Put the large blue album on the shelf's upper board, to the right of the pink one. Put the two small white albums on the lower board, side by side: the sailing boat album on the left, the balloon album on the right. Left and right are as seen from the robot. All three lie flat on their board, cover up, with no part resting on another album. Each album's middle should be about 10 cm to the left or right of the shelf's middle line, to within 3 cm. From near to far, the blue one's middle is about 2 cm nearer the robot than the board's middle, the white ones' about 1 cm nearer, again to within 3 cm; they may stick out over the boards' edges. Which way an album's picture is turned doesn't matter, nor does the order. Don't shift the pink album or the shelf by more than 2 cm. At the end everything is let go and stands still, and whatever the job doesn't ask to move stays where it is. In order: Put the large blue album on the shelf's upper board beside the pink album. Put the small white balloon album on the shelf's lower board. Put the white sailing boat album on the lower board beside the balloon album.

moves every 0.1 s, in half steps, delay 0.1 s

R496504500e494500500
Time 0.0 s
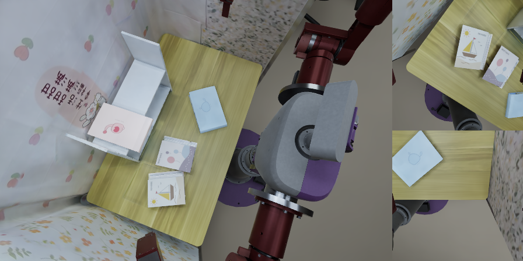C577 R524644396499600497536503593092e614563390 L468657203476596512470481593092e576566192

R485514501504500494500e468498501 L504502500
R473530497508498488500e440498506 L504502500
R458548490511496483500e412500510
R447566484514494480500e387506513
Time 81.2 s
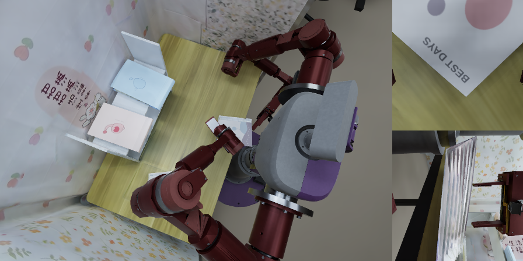C577 R573756318437500423500400500092e544716402 L527745302514598512560501420093e474609242

hold
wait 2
L492502495e499498498
L467506476493498505500e503486490
L436506452486498509500e509472484
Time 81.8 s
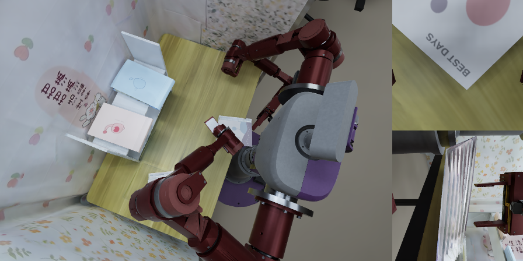C577 R573756318437500423500400500092e544716402 L525746299513599509560500420093e475606239

L409502430483496511500e514456475
L386496411480492514500e521442466
L372484395478490515500e528434461
L367470382477488513500e536428454
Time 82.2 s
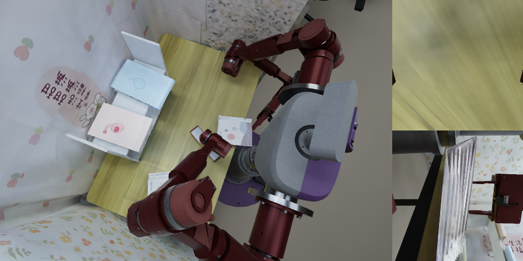C577 R573756318437500423500400500092e544716402 L502745280503600495563494422092e479596234

L372456380481484512500e543426451
L380440377483478511500e550424446
L398430380486476508500e554428445
L412424388493476505500e559432443
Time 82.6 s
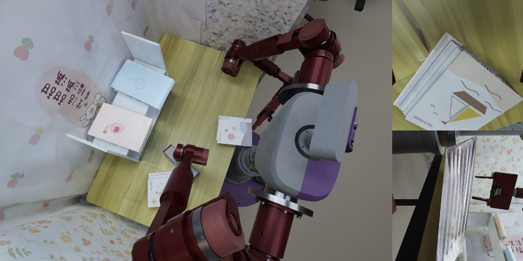C577 R573756318437500423500400500092e544716402 L476734254498598481573489433092e489581223

L427422399499474503500e564438443
L443424413501474502500e563446446
L458432428505478502500e558456450
L470440445510480503500e556464455
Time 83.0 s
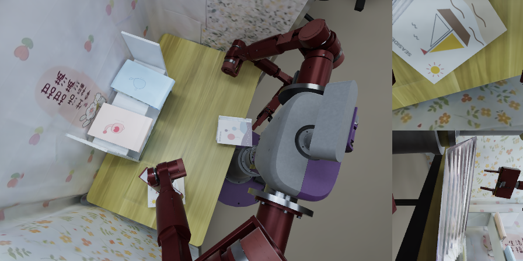C577 R573756318437500423500400500092e544716402 L463717233500598482584490447092e502569211

L480450458510484503500e548472462
L485462472507488502500e534480472
L492478484504494500500e520490484
L496492495e507496495
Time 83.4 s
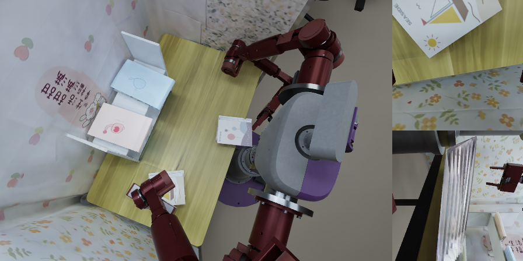C577 R573756318437500423500400500092e544716402 L460711227500599486588493453092e508565206

hold
hold
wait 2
R478500483500506500500e495498491
R438500449500512500500e482494477
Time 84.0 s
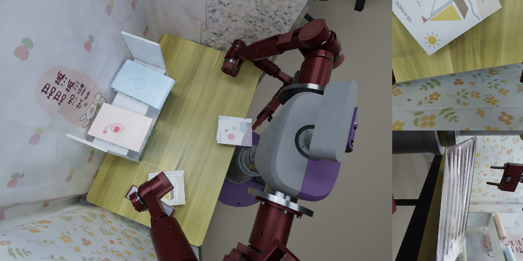C577 R569757315434500425500400500092e543716400 L460711227500599486588493453092e509565206

R430498441500512500500e478492472
R463496471500506500500e488496485
R492498495
hold
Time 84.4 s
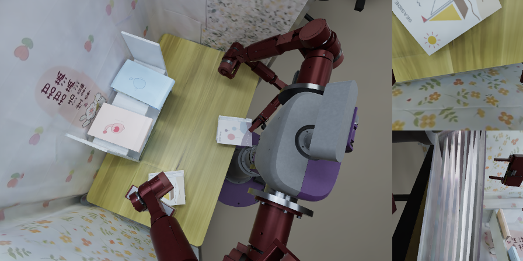C577 R563756309431500427500400501092e541716398 L460711227500599486588493453092e509565206

hold
hold
R500500500500500500460
R500500500500500500460
R500500500500500500460
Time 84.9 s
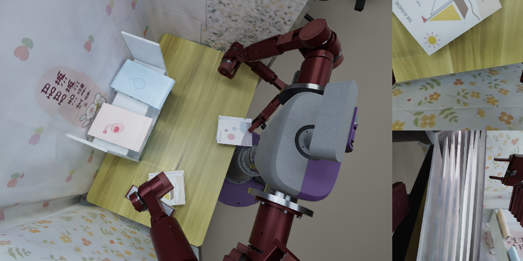C577 R563756309431500427500400501057e541716398 L460711227500599486588493453092e509565206

R500500500500500500460
R500500500500500500460
R500500500500500500473
R500500500500500500473
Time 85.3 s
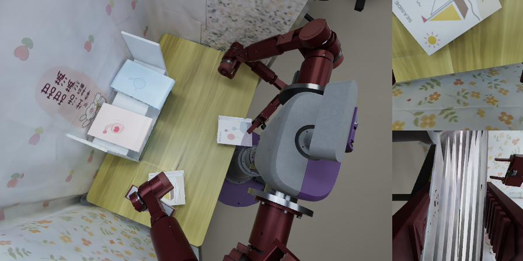C577 R563756309431500427500400500029e541715398 L460711227500599486588493453092e509565206

R500500500500500500473
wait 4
R500478500499500503490
R498456501497500503490
R496428501494500507490
R494406502490500508490
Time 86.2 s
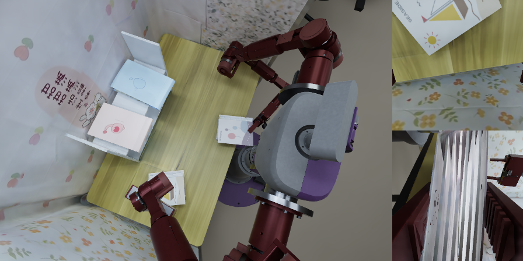C577 R562747309431497427502400502029e539713398 L460711227500599486588493453092e509565206

R493408503490500508490
R494416502492500507490
R496452501
R498488501
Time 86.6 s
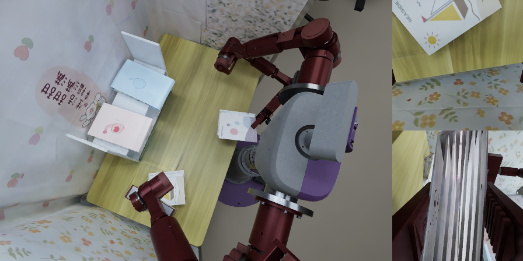C577 R561731310432490428506401508029e536709399 L460711227500599486588493453092e509565206

hold
hold
R490502502e494490502
R463506504502498499490e476462509
R427510506504494499490e454424513
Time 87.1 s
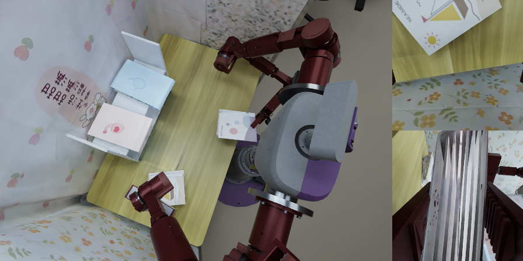C577 R558733310432491427505400507029e532703400 L460711227500599486588493453092e509565206

R397510510506494498490e442390516
R377502515506496498490e444370515
R367492521506498498490e450358510
R362480525506500498490e460352507
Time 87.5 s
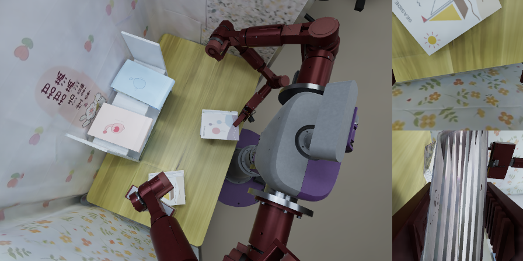C577 R534733313435496424501400505029e523680403 L460711227500599486588493453092e509565206

R376470524503502497490e474364504
R403470520503502497490e487392499
R441478514e493430498
R477490507e497472499
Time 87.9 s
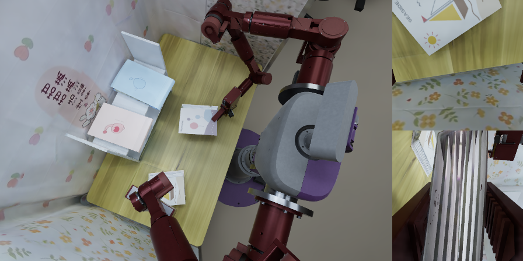C577 R513728318434498425499400503028e518659403 L460711227500599486588493453092e509565206

R496498501
hold
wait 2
R477510507502504499490e500494500
R419534529506510498490e499482498
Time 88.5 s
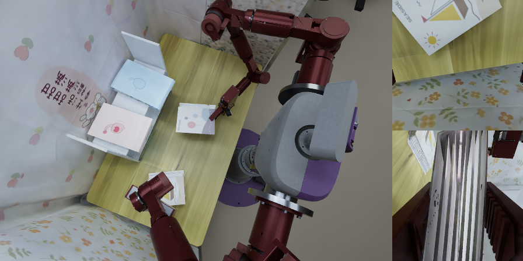C577 R512729318433499426498400503028e518654403 L460711227500599486588493453092e509565206

R351550559507518497490e498466494
R306542585507528497490e497458493
R291518597504532499490e499456492
R319494593498530501490e500464494
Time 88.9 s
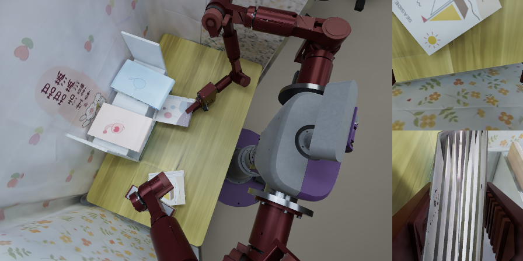C577 R474738335421504439495400500028e518649402 L460711227500599486588493453092e509565206

R383484564497520503490e500478496
R454490524499508503490e499490498
R493498503
hold
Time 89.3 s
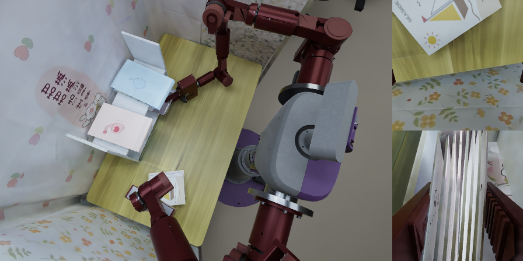C577 R459735343415502447497400502028e518645401 L460711227500599486588493453092e509565206

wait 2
R498504501
R496506501499500498490
R496506501
R496506501499500498490
R496506501
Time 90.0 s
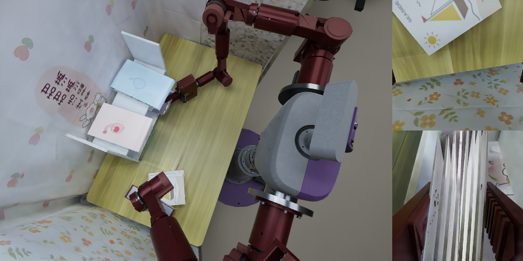C577 R458736343415503447496400502028e518645401 L460711227500599486588493453092e509565206

R496506501499500498490
R496504501
R498502501
R498504501499500498490
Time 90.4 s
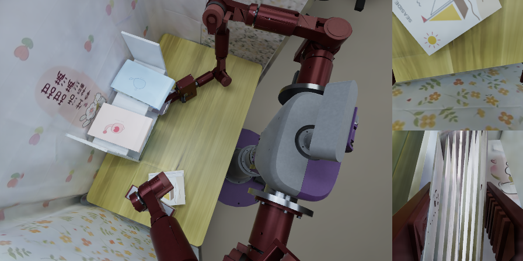C577 R458737343415503447495400502028e518646401 L460711227500599486588493453092e509565206

R496504501
R496504501
R498504501
R498504501499500498490
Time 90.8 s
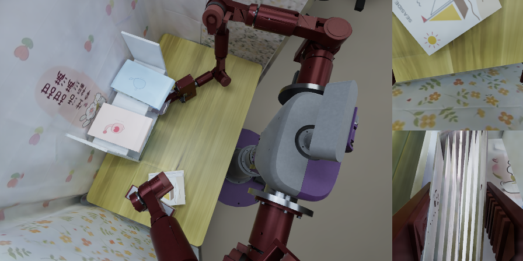C577 R457738344415504447494400502028e518646401 L460711227500599486588493453092e509565206

R498504501
R498504501
R496504501
R496504501499500498490
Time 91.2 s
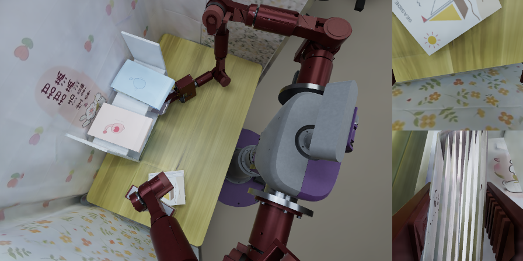C577 R456739344416504447493400503028e517646401 L460711227500599486588493453092e509565206

R498502501499500498540
R500500500499500498540
R500500500499500498540
R500500500500500500526
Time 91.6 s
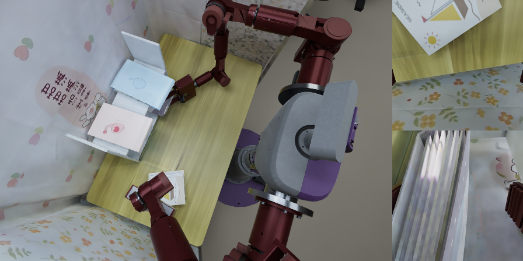C577 R456739344416505447493400503077e517646401 L460711227500599486588493453092e509565206

R500500500500500500516
hold
hold
hold
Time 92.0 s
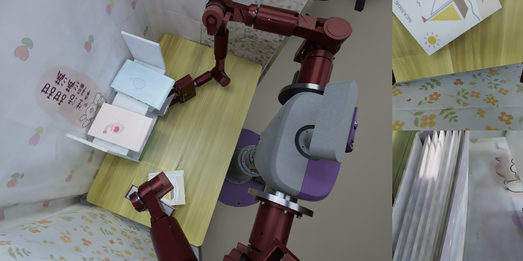C577 R456739344416505447493400503092e518647401 L460711227500599486588493453092e509565206

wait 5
R517500494501496504500e501506502
R562500476505486509500e504516509
R619496459508476516500e506530517
R661480451505472524500e509542522
R685462452500472528500e512550525
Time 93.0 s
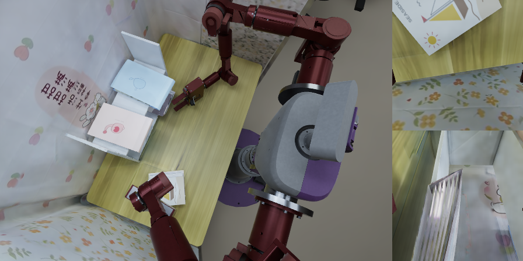C577 R484735334427495432509400498092e519653405 L460711227500599486588493453092e509565206

R679446463493476526500e514548525
R662434476487482522500e514544525
R620438488487492518500e512534519
R574456497491496510500e509522512
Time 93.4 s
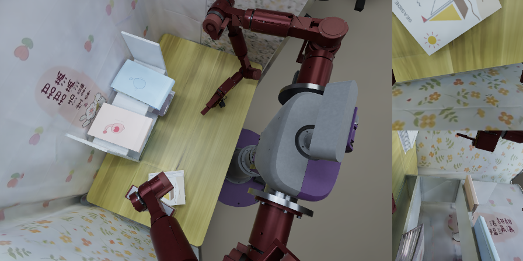C577 R512723330436479426524403506092e521660408 L460711227500599486588493453092e509565206

R528484500e503506503
R504498500
hold
hold
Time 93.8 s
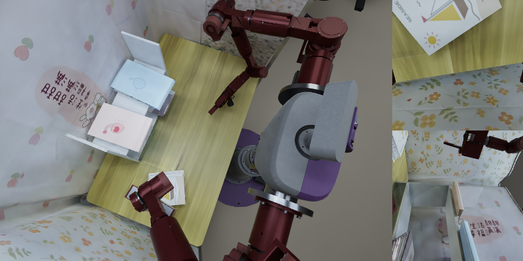C577 R516721330437477425525403508092e522664409 L460711227500599486588493453092e509565206

hold
R512508498e502512499
R546526487500500496500e506546498
R591544474501498491500e513586495
R629550461499496487500e524620489
R650546455497496486500e537638484
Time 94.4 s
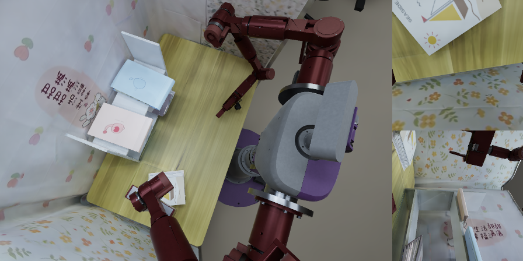C577 R533729325437481425521402507092e525678408 L460711227500599486588493453092e509565206

R658532454497496486500e550642479
R655514458496496484500e561636474
R634498464495498487500e561614474
R605492472496500489500e555592477
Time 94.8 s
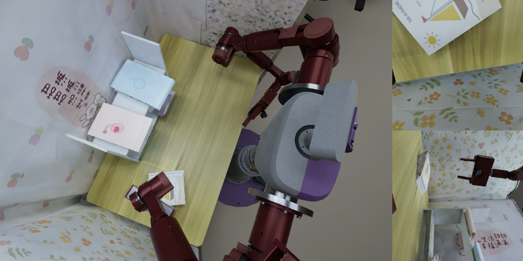C577 R567733315437486424511401509092e535705404 L460711227500599486588493453092e509565206

R561494485497500493500e535552486
R524496495e513518495
R504498499
hold
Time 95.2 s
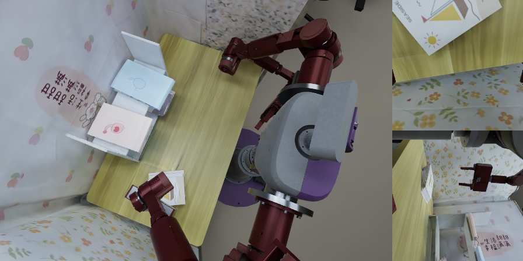C577 R572732314437487424508401510092e541713402 L460711227500599486588493453092e509565206

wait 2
R504552505507498495500e509508501
R505646519518498487500e522522502
R504660526520500484500e526526501
R502576516510502492500e515514501
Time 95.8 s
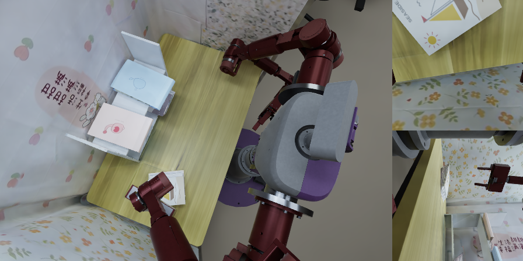C577 R572754317436498423501400501092e543715402 L460711227500599486588493453092e509565206

R501514504
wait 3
L497504497e496502500
L488512492497500503500e483506500
L476524483493502505500e469512503
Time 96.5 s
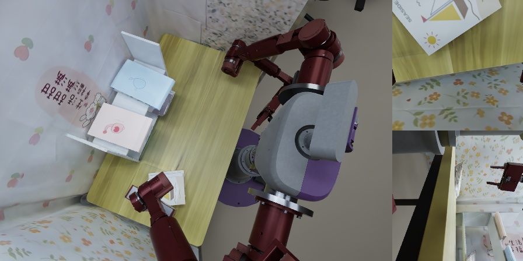C577 R573756318436500423500400500092e544717402 L459711226499599485588494453092e506566206

L464536479491506505500e456518508
L459546477492508507500e446524510
L457554478493508509500e439530508
L455560483493510509500e433536509
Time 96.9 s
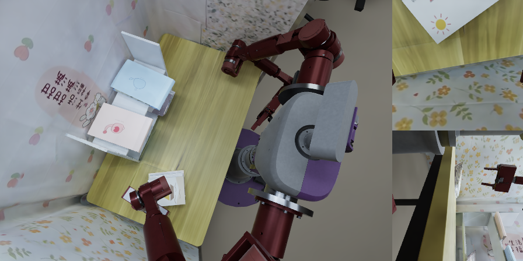C577 R573756318436500423500400500092e544717402 L450721222492598480586496449092e496570207

L461566487494512507500e429542510
L468568495496514506500e433544511
L478570500500514504500e437546509
L487568505503514501500e443544507
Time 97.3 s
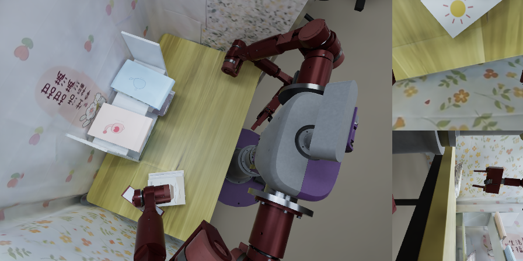C577 R573756318436500423500400500092e544717402 L443736221485597479580500441092e482580209

L494560507502514499500e451542506
L501552508502510499500e459536505
L505540507502506499500e471528503
L503524503502506499500e482518503
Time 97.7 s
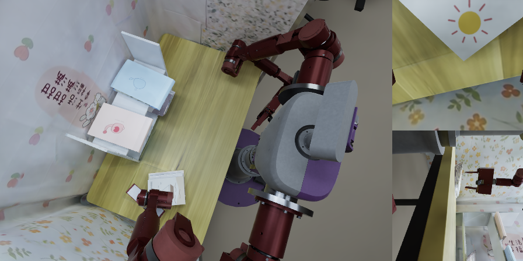C577 R573756318436500423500400500092e544717402 L442746223484597481576500435092e474586210

L500508500e494506500
hold
hold
hold
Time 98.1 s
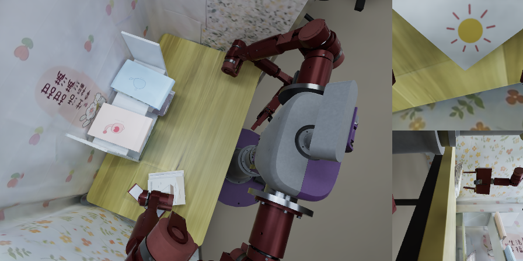C577 R573756318436500423500400500092e544717402 L442747223484597482576501435092e471589211

hold
L500522500e482518505
L500562500e457552516
L504572499e454560520
L504538500e476532511
L502510499
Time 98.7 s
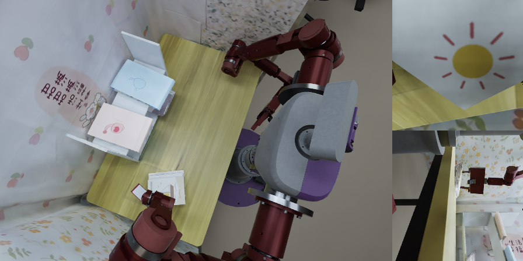C577 R573756318436500423500400500092e544717402 L443758222484597482576500435092e466595213

hold
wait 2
L508500510
L516500520
L519500521
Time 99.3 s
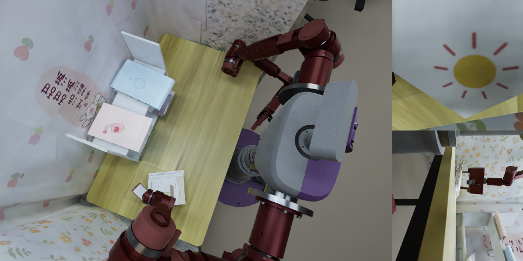C577 R573756318436500423500400500092e544717402 L444758225484597482576501435092e466596214

L518500519501500497500
L519500521e499502496
L519500521502502499500
L519500523504502499500
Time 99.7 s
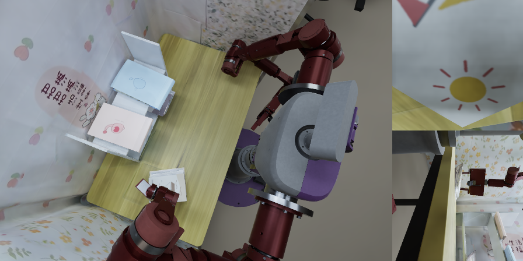C577 R573756318436500423500400500092e544717402 L448758228485597483576500435092e467596216

L519500521
L519500521501502497500
L519500523
L514500514
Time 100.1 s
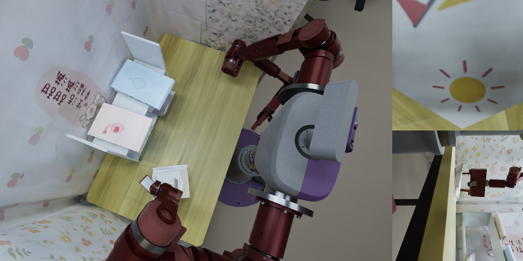C577 R573756318436500423500400500092e544717402 L452758233486598484575500433092e467596217

L512500515502502499500e495504491
L516500520504502499500e492504490
L519500521
L521500520501502497500
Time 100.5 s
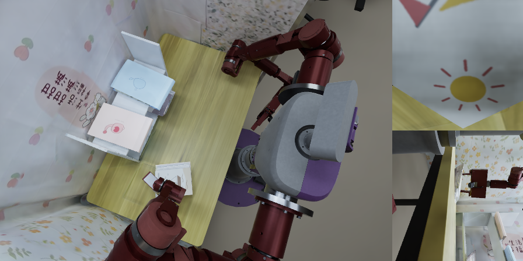C577 R573756318436500423500400500092e544717402 L456757237487598486574500433093e467597217

L521500522501504497500
L519502523
L519502521504502499500
L514500514e495504493
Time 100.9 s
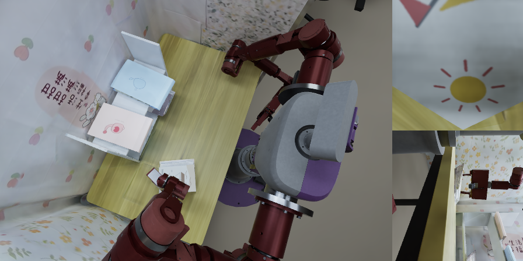C577 R573756318436500423500400500092e544717402 L460758241488598488573501432093e467597219

L514500514e493506494
L518500519501502497500
L519500521
L519500521501502497500
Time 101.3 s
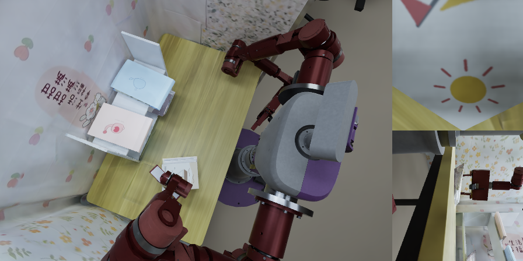C577 R573756318436500423500400500092e544717402 L463758245489599489572500431093e467598219

L519500521504502499500
L521500520504502499500
L519500521
L514500514501502497500
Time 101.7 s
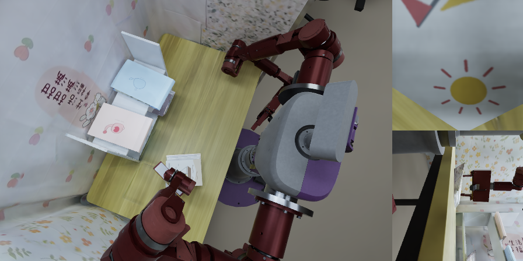C577 R573756318436500423500400500092e544717402 L467758249490599490571501430093e468598221

L514500514e492508497
L518502519501502497500
L521502522503504497500
L519500523
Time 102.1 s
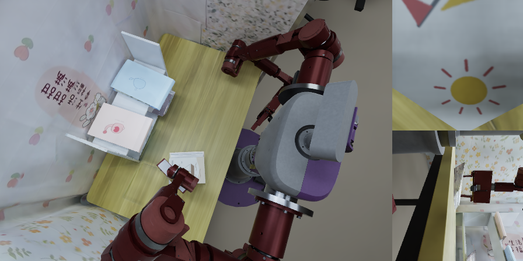C577 R573756318436500423500400500092e544717402 L470758252492599492570500429093e467599222

L519500521
L521500520502502499500
L521500520503504497500e496506501
L513500512e492508497
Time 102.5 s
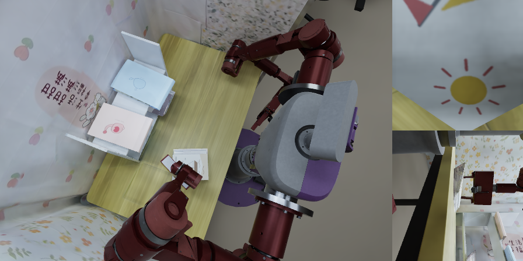C577 R573756318436500423500400500092e544717402 L475758257492599493569500427093e468600224

L513502512
L518502519502502499500
L519500521503502497500
L519500521503502497500
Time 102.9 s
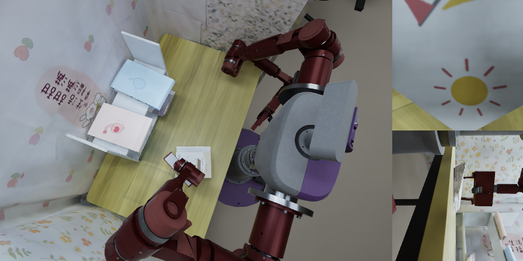C577 R573756318436500423500400500092e544717402 L478758260494600495568500426093e468601225

L521500520
L521500520501502497500
L519500521503502497500e494510502
L514500514
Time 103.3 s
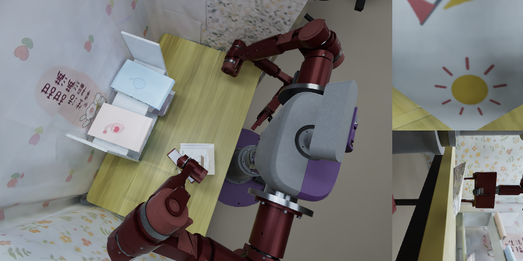C577 R573756318436500423500400500092e544717402 L482758265495600496567500425093e468602226

L514502514501502497500
L518502519501504497500
L521500520
L521500520503502497500
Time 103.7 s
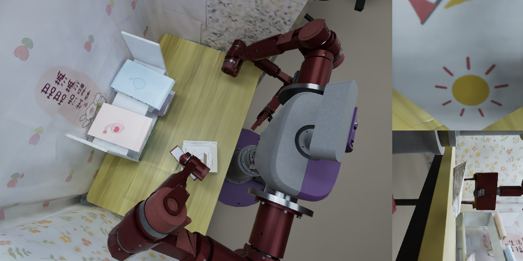C577 R573756318436500423500400500092e544717402 L485758268497600497565500424093e468603228

L521500520
L521500520503502497500
L521500522
L514500514
